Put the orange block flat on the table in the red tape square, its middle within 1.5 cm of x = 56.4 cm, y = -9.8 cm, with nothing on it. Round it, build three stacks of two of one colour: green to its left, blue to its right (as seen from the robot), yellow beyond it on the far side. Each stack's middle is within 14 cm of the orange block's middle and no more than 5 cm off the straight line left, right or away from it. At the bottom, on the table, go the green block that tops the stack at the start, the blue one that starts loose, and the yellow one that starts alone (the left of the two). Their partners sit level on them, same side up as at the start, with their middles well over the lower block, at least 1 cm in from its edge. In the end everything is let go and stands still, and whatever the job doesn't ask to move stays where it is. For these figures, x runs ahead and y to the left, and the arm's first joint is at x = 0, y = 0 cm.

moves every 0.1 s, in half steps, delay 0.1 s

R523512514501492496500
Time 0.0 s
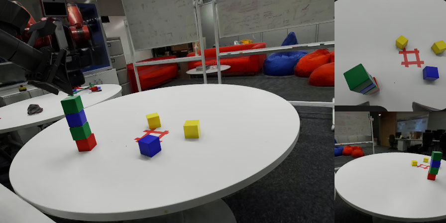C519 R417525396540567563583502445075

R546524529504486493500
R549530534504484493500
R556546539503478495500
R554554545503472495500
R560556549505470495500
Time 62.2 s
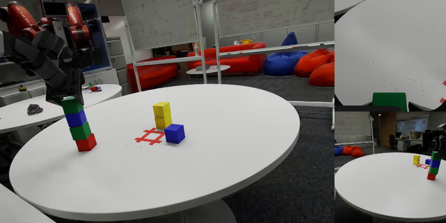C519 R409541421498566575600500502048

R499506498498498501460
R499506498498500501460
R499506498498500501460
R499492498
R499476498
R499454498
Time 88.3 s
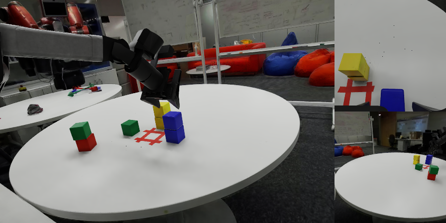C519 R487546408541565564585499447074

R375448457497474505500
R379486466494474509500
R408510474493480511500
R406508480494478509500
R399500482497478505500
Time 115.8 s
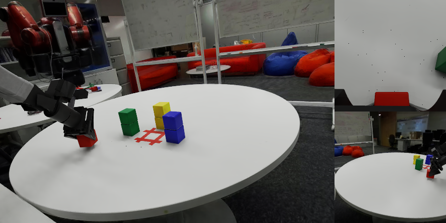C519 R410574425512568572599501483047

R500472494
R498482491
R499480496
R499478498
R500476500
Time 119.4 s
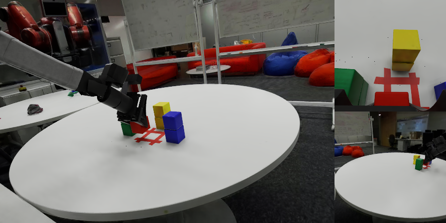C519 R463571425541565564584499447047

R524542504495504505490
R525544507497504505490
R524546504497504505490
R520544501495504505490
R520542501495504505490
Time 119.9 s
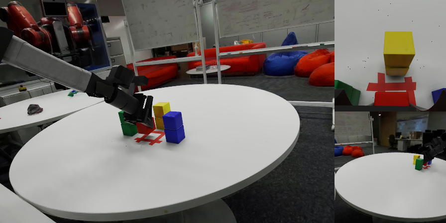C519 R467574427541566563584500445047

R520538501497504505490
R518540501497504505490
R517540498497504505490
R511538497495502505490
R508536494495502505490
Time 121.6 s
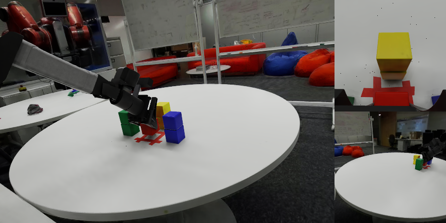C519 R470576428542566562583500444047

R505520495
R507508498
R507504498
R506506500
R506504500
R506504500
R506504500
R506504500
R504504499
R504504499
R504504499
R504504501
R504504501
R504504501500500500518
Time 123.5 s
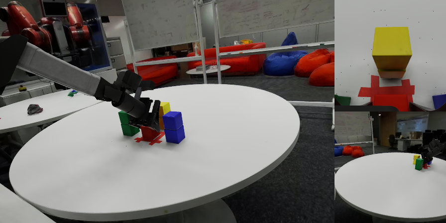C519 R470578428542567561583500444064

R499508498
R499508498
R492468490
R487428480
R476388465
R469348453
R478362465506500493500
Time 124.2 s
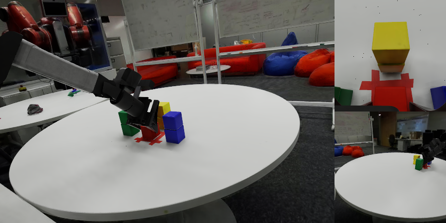C519 R468571424540570559582501443064

R465378452505498495500
R447410434
R444456438494496507500
R457476458494496507500
R472488480497494503500
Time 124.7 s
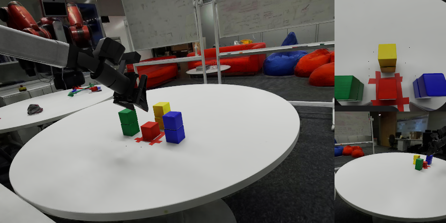C519 R465552417544566561581500441064

R476500488497494503500
R478500490497494503500
R478498490497494503500
R480496491497494503500
R481494493
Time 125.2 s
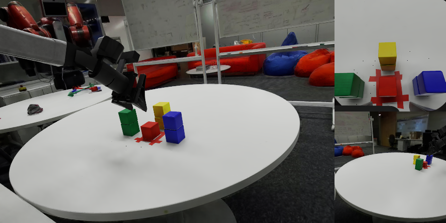C519 R464552416543567560581500442064

R481494493
R483492495
R485490496
R485490496
R485490496
R485490496
R485490496
R486490496
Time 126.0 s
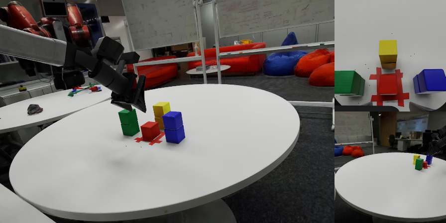C519 R463553416542568560582500442064

R486490496
R486488496
R488488497
R488488497
R488488497
R488488497
R488488497
R490488497
R490488497
R490488497
R491488496
R490488497
R490490497
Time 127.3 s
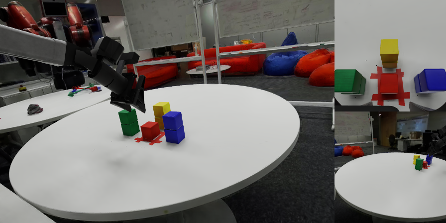C519 R463552415542568561582500443064

R492494498
R492496498
R492496498
R493496496
R492496498
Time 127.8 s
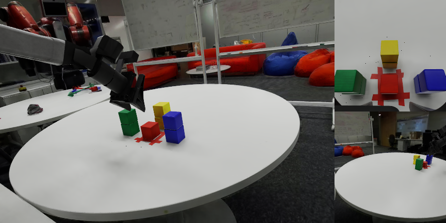C519 R463552415542568561582500443064

R492496498
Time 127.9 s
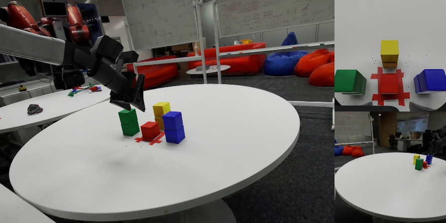C519 R463552415542568561582500443064

done
